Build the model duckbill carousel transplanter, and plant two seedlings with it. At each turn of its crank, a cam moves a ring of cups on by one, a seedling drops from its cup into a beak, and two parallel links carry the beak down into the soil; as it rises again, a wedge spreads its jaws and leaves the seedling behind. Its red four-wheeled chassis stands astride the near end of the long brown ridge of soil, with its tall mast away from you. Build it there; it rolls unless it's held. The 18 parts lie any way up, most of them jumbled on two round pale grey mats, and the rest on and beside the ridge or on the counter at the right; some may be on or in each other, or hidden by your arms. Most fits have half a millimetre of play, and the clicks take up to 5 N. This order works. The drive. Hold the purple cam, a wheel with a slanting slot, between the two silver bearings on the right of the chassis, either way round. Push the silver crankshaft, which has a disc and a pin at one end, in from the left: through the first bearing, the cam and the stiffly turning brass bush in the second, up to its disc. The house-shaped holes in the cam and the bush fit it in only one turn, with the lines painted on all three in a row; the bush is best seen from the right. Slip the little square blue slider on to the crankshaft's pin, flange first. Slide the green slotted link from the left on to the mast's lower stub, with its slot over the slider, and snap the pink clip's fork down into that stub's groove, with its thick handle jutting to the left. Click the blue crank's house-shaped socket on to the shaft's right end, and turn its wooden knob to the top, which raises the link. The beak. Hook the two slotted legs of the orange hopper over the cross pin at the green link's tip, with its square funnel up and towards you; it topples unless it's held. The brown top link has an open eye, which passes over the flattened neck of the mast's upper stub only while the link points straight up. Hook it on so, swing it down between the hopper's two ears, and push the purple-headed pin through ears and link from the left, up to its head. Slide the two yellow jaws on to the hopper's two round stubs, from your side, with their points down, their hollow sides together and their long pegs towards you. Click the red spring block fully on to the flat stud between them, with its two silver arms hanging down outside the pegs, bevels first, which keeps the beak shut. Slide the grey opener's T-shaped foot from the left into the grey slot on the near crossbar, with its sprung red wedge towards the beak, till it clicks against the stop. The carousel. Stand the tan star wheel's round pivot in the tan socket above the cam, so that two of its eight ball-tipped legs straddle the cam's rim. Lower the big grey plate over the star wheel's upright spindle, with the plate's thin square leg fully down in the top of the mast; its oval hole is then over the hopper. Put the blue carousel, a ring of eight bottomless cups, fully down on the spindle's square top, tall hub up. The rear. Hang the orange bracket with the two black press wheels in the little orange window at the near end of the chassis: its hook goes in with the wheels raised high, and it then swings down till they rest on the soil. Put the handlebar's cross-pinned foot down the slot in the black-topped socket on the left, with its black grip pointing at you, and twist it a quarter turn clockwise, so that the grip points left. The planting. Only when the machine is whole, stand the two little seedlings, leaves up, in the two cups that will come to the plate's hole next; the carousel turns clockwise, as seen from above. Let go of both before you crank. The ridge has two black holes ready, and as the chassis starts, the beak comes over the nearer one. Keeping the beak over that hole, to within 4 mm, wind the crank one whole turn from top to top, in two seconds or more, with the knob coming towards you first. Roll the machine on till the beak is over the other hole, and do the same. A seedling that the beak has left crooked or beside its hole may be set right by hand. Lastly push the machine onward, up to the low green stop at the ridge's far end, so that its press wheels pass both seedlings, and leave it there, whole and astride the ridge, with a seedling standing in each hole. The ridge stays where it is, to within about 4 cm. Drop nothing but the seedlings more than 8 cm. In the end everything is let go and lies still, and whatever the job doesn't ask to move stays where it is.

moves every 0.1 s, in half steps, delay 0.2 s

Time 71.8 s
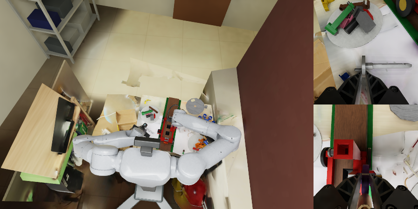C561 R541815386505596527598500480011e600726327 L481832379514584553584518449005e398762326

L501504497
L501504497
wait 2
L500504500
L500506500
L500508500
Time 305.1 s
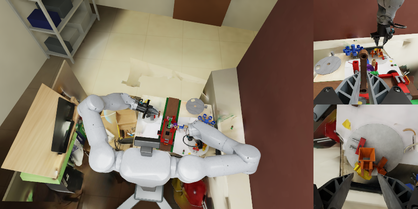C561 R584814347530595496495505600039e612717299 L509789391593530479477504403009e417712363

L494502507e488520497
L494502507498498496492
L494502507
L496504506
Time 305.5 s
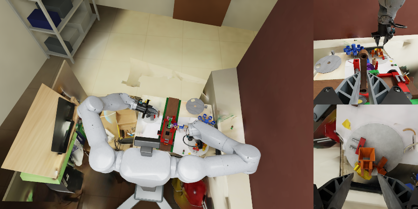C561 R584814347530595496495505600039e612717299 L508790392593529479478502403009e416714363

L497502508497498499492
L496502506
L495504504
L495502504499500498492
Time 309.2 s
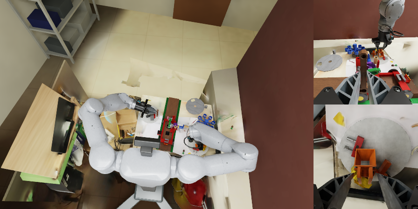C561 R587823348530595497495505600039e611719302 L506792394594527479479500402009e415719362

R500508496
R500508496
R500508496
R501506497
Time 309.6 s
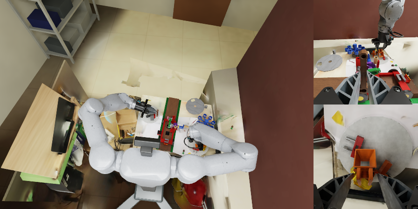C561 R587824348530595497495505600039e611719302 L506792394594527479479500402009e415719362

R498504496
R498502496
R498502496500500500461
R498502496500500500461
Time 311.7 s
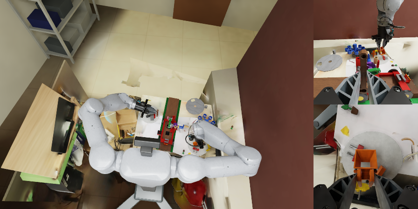C561 R582819349515599496490506599024e612718297 L506792394594527479479500402009e415719362

R489500516501496513490
R488500516502496514490
R477500517499494522490
R480500520499494522490
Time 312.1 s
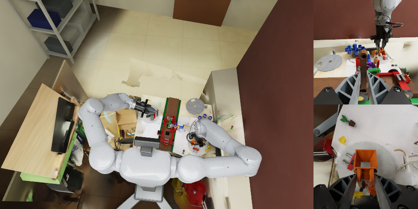C561 R577819351502600496485505599024e612718297 L506792394594527479479500402009e415719362

R488500516501496513490
R486502517499496513490
R477502517498494521490
R479502521501494522490
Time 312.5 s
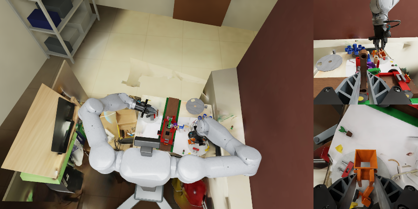C561 R573820354488599494481503598024e612718297 L506792394594527479479500402009e415719362

R485500515502494514490
R489502514501496513490
R482502514500496515490
R485504515499496513490
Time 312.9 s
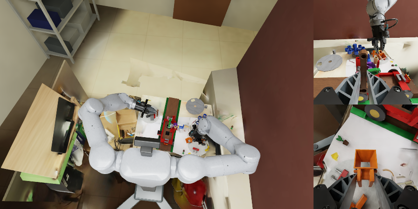C561 R569820356476597493476501597024e612718300 L506792394594527479479500402009e415719362

R484504514499494513490
R488504512500496511490
R495506509
R499508507
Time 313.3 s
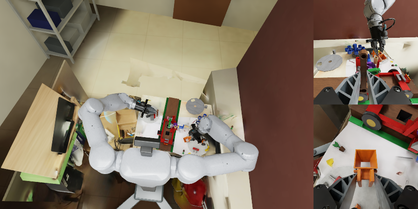C561 R566821358466594491473499596024e611719303 L506792394594527479479500402009e415719362

R498510505
R499510503
R499510503
R499508503
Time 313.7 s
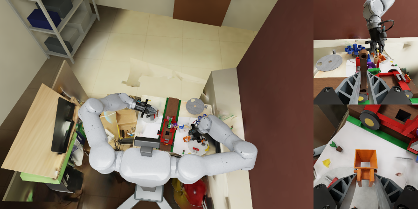C561 R566823358465593492473499596024e611719304 L506792394594527479479500402009e415719362

R499508503
R499506503
R500506504
R500506504
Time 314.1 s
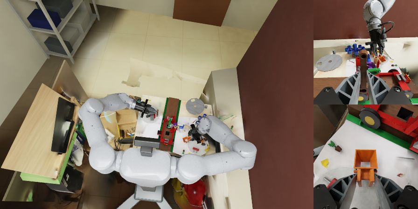C561 R566825358465593492474499596024e610720305 L506792394594527479479500402009e415719362

R501506502
R501506502
R499506503
R500504504
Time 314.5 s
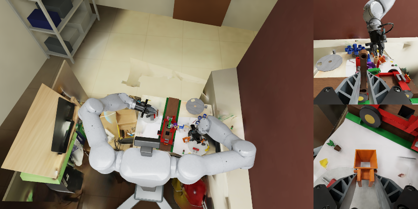C561 R566826358465593492474499596024e610720305 L506792394594527479479500402009e415719362

R500504504
R500506504
R499506503
R499506503
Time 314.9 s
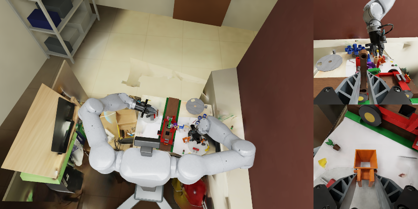C561 R566827358465593492474499596024e610720306 L506792394594527479479500402009e415719362

R499504503
hold
hold
hold
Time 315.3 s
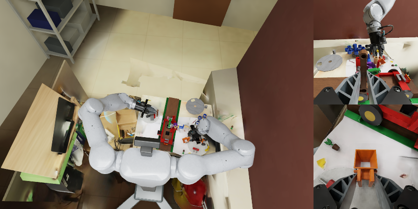C561 R565828358465593492474499596024e610721307 L506792394594527479479500402009e415719362

hold
R501502502
hold
R500504500
R500506500
R500508500
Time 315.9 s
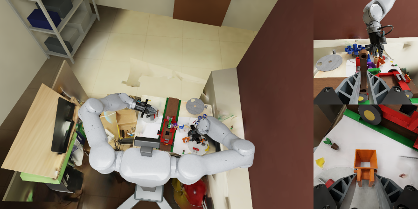C561 R566828359465593492473498596024e610721307 L506792394594527479479500402009e415719362

R500506500
hold
hold
hold
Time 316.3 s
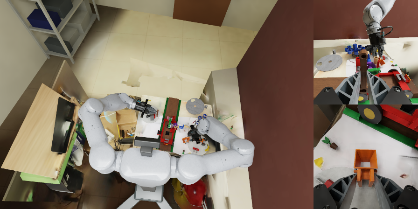C561 R566829359465593492473498596024e610721308 L506792394594527479479500402009e415719362

hold
R500500500500498500514
R500500500500500500513
R502500499500500500511
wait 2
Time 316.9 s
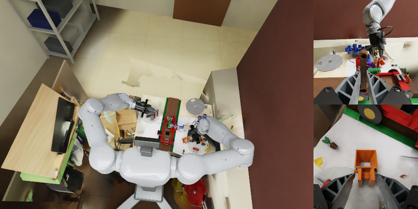C561 R565829359465593492473498596034e609721308 L506792394594527479479500402009e415719362

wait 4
R497474499
R497450499
R486444504505502487500
R477450502509502476500
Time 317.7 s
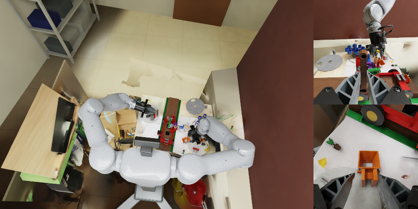C561 R566827358465593490472499596036e610720306 L506792394594527479479500402009e415719362

R469466499511498471518
R476482500510498469518
R481490497505496482510
R483494497505496482500
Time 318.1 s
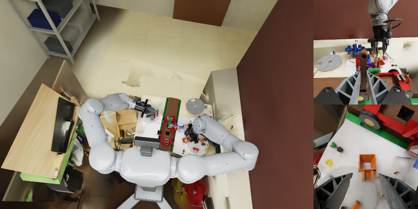C561 R563819358483599496474499597048e611718304 L506792394594527479479500402009e415719362

R488498499508500474500
R481496497505496482500
R483498497503496483500
R489500500506498480500
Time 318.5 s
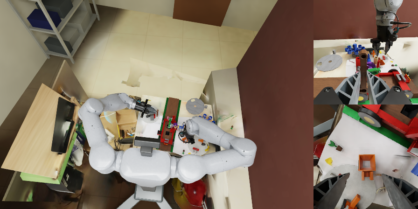C561 R561819357499600501473499596053e610718308 L506792394594527479479500402009e415719362

R483502497504496480500
R488502497502498486500
R488502497501498488500
R489502496503498488500
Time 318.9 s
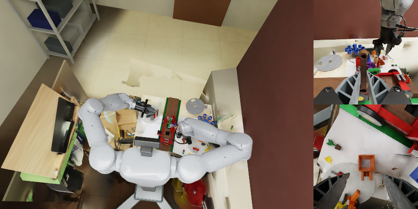C561 R559819357512599504473499596053e607718315 L506792394594527479479500402009e415719362

R489504496503498488500
R491504495502498490500
R492504497502498490500
R491502495502498490500
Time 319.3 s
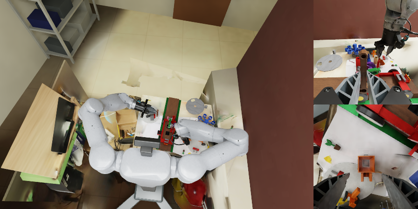C561 R558819357521597507473499596053e604718321 L506792394594527479479500402009e415719362

R492502497499498494500
R492502497499498494500
R495502498502500490500
R492504497502500490500
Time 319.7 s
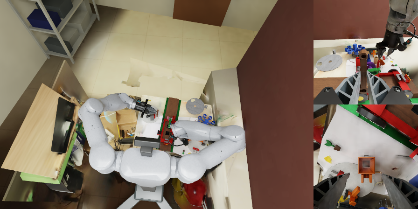C561 R557820356527596508472500596053e602718325 L506792394594527479479500402009e415719362

R492504497502498490500e486516517
R493504499502498490500e500556491
R491506495501500493500
R492510486499504494500
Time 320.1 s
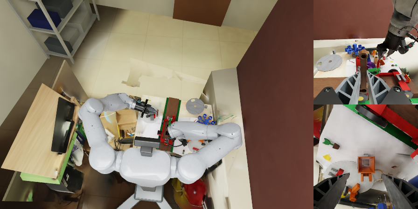C561 R557820357533594510472500596053e599720329 L506792394594527479479500402009e415719362

R493506490
R491506491
R495502498
hold
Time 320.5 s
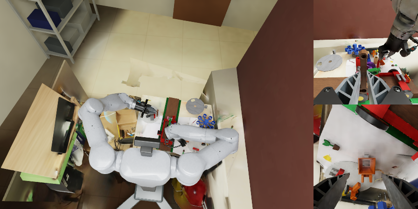C561 R556821356539592511472500596053e599731326 L506792394594527479479500402009e415719362

hold
hold
hold
R503508503499500498491
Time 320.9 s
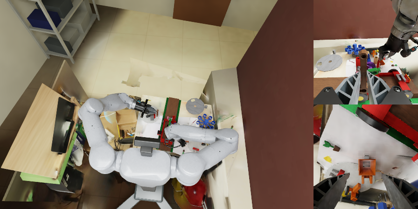C561 R556821356538592511472500596053e599732326 L506792394594527479479500402009e415719362

R506516504499498494491
R505520502499498494494
R504520498498498495500
R504518500
R502512499
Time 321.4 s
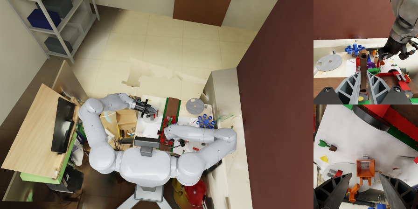C561 R557824357541590511471501596045e598733327 L506792394594527479479500402009e415719362

R504510498
R504512500499498498500
R506512499e495498509
R504512500
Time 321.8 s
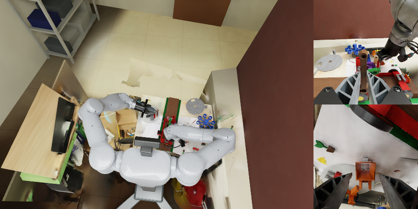C561 R558826357542590511471502596045e597735328 L506792394594527479479500402009e415719362

R504508505
R503506503
R502508499
R504508498
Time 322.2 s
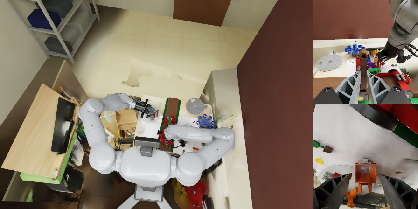C561 R558828357543590511471502596045e597735328 L506792394594527479479500402009e415719362

R502506499
R502506499499500498500e495496509
R503504501e495496509
R503504501
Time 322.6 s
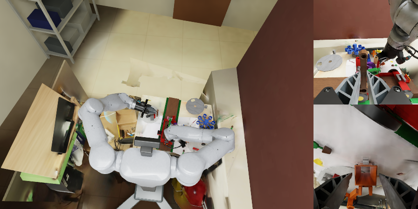C561 R559829357543590511471503596045e596735328 L506792394594527479479500402009e415719362

R503504503
R503506501
R502506499
R502506499
